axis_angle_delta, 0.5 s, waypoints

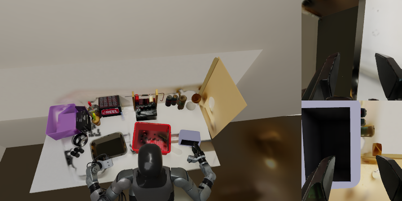R 217 -308 116, 95 26 -19, 20 -3 98, 53. L 149 289 60, 54 -41 -73, -84 -27 -47, 46. Camera -113 28 1227, 54 -3 -84, -3 -100 2

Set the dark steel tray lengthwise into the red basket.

right position: 0.0 0.0 0.0; rotation: 0.02 -0.90 0.44 0.1
left position: 1.4 -0.6 -2.5; rotation: 0.45 0.80 0.39 0.5; gripper: 4.5
